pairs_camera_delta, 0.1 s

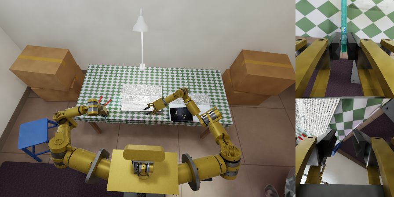R -15 116 1356, -66 41 64, 44 89 -12, 31. L -378 153 1381, -3 36 93, 100 -2 4, 9. Camera 1330, 1 -50 -86

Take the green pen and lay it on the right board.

R: position x=-4 y=-15 z=-8 rotation rx=+1.6 ry=+9.8 rz=-4.0 grip=+1 | L: position x=+0 y=+0 z=+0 grip=-9
